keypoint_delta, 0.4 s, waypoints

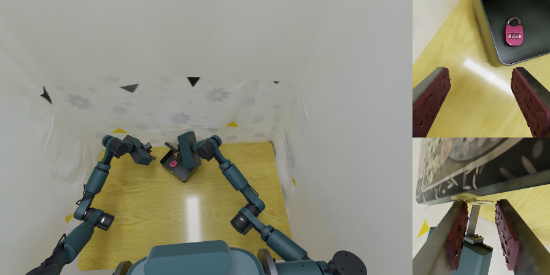R -152 989 452, -66 74 14, 22 37 -90, 19. L -287 1052 480, 40 89 20, 59 -9 -80, 44. Camera 1166, 0 88 48, 100 1 0

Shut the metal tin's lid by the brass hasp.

R498505497500500496498497504 L497498501503500498497501505
